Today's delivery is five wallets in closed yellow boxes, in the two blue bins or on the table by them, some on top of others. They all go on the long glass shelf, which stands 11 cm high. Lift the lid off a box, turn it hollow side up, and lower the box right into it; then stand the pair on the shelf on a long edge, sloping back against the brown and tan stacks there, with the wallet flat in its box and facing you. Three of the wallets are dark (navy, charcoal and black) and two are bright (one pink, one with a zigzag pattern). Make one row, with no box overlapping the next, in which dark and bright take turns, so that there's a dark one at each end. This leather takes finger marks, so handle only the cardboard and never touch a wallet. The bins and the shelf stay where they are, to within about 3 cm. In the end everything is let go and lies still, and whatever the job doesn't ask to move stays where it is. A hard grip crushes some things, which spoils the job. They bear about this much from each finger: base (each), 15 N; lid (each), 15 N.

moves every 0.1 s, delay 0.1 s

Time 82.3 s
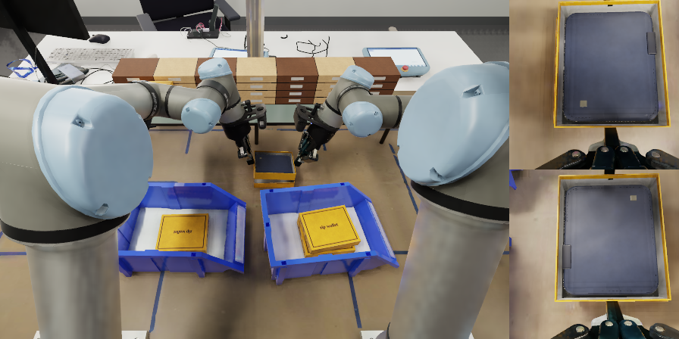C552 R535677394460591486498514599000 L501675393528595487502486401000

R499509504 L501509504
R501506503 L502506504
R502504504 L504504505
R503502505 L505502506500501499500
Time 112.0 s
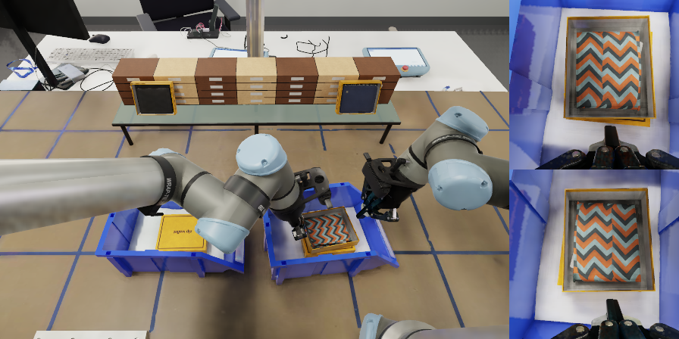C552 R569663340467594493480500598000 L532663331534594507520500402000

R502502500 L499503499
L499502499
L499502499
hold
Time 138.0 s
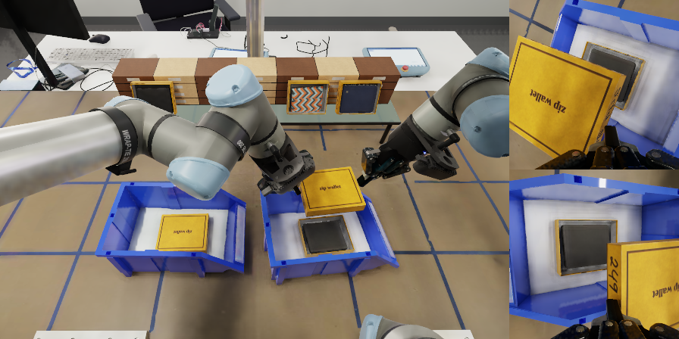C552 R561634349455589495411455491000 L526635344543590504415542468000

R464497560500503500500 L465494566514527495500
R461498565 L462497570508517497500
R459499568500503500500 L459499573504510498500
R458500571500503502500 L458499575502507497500
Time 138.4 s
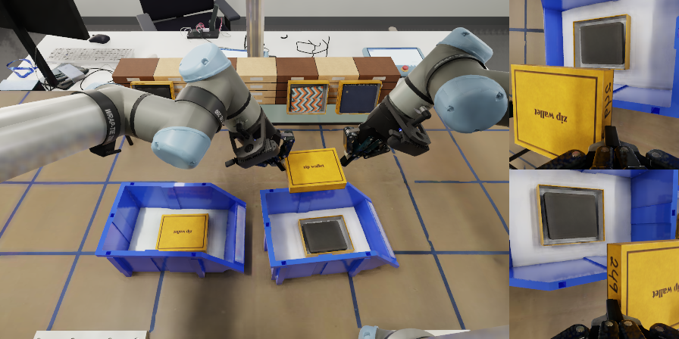C552 R553633363455589496411455493000 L518634360548588504413548491000

R457500573500503504500 L457500576501505496500
R457501573500503507500 L457500576501504493500
R457501573500503510500 L457500576501503491500
R458501571500503513500 L458500574501503488500
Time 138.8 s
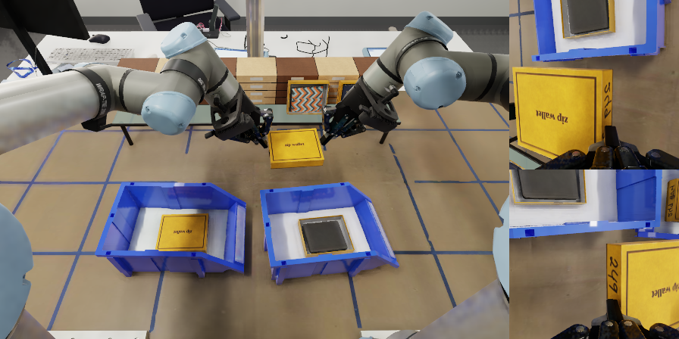C552 R543633381452588497413452495000 L508634378551586502414551495000

R459501569500503516500 L460499572501503486500
R461501565499503518500 L462499568501503484500
R463501562499502519500 L465499564501502482500
R467501555499502519500 L468500557501502482500
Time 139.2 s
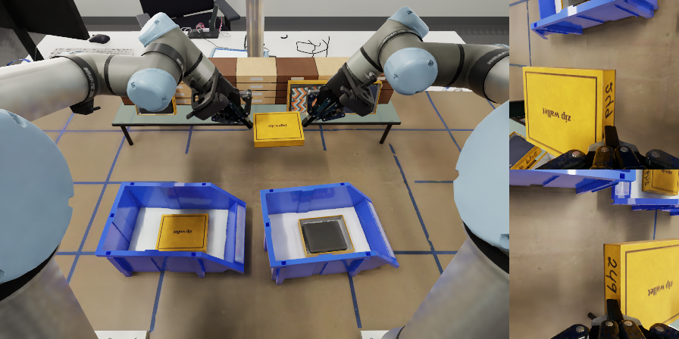C552 R533634397441580498420441497000 L499634395561579501421561497000

R470501550499502519500 L471500552501502482500
R474501542500501518500 L476500543501501484500
R478500536500501516500 L480499537501501486500
R484500527500501513500 L485499527501501489500
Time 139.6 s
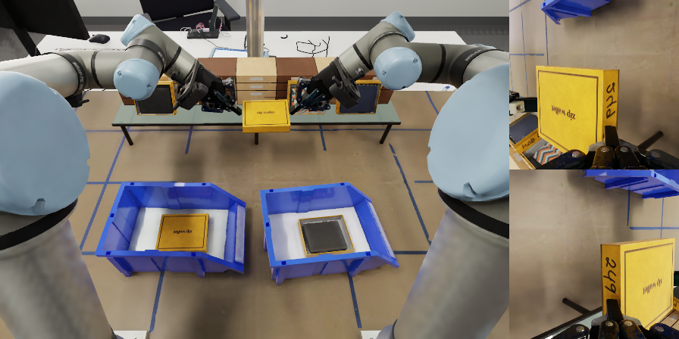C552 R526634409429570498430429499000 L492634408571570501430571498000

R488500520500501509500 L490499520500501491500
R493500513500501506500 L494499512500501494500
R496500508500500503500 L497499507500500496500
R498499505 L498499503
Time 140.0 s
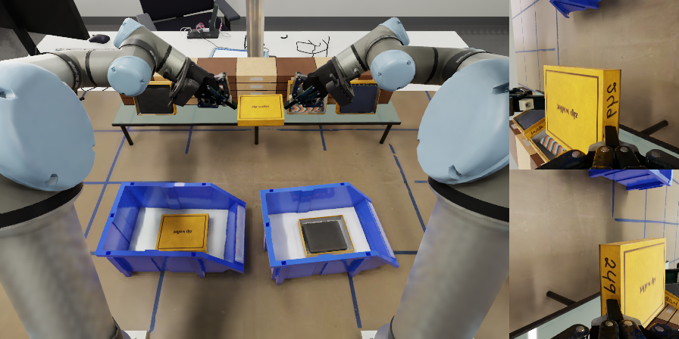C552 R524634413424565499435424499000 L490634412576565501435576499000

R499499503
hold
hold
hold
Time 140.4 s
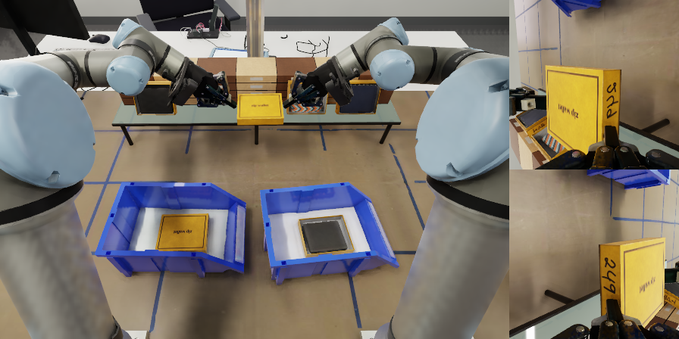C552 R524634414424565499435424499000 L490634413576564501436576499000

hold
R499500500500500502500 L500500500500500498500
R499500500500500504500 L500500500500500496500
R499500500500500509500 L500500500500500492500
R500501500500500513500 L501500499500501488500
R500501500500500518500 L501501499501500482500
R500501501500500522500 L501501499501500478500
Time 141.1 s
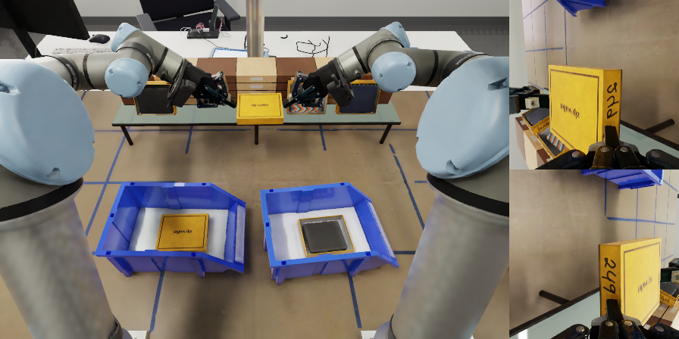C552 R523634414419559499441419499000 L490634413581559501441581499000

R499501501499500524500 L501501499501500476500
R499501501499500525500 L501501500500500474500
R499501500496502524500 L501500500497498476500
R499501500492504522500 L501500500493497477500
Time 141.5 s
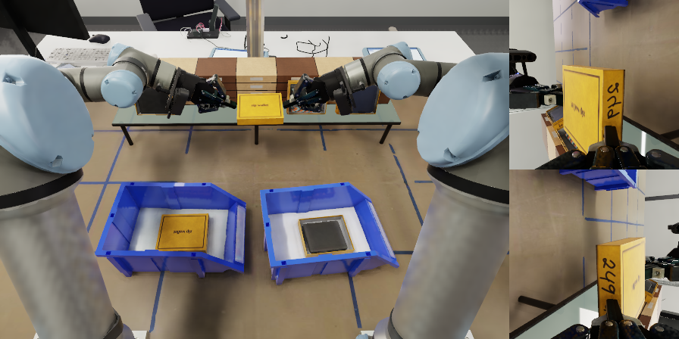C552 R523634414409542498458409500000 L490634413591542501458591499000

R499501500484507517500 L501500499485494482500
R499501500476509513500 L500500499477492486500
R500501500466511508500 L500500499466489491500
R500501500457513504500 L500500499457487494500
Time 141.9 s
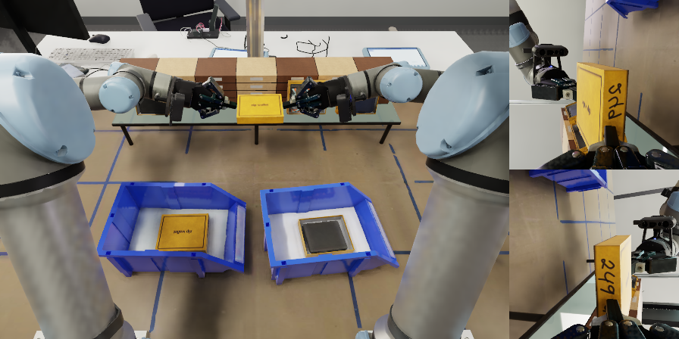C552 R523634413404528499472405515000 L490634413596528501472595485000

R500500500447515501500 L500500499447485496500
R500500501439517500500 L500500499439483498500
R500500501431519499500 L500501499431481498500
R500500501425520499500 L501500499425480498500
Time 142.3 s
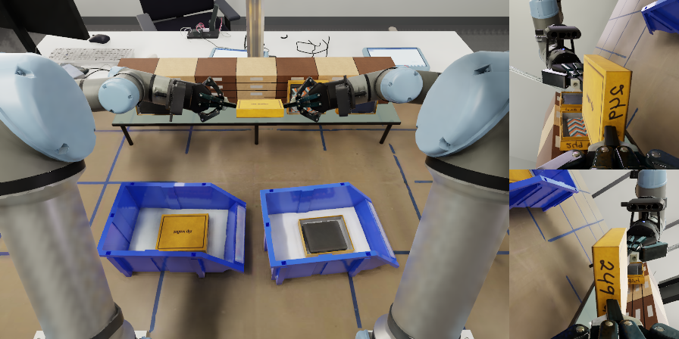C552 R523634413404526499478422558000 L490634413596526501479578441000

R499500501419522499500 L501500499419478498500
R499500501416523498500 L502500499415477498500
R499500501413523498500 L501500499412476498500
R500500500411524498500 L500500499410476498500
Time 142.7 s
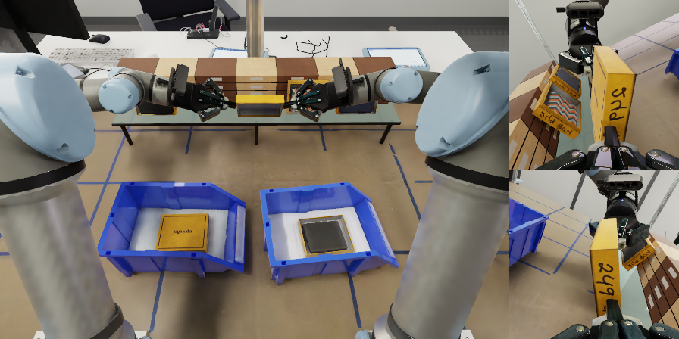C552 R523634413403526499492475597000 L490634413597526501494525403000

R500500500410524498500 L500500499409476498500
R500500500409524498500 L500500499409475498500
R500500500411524498500 L500500499411476498500
R500500500413523498500 L500500500413477499500
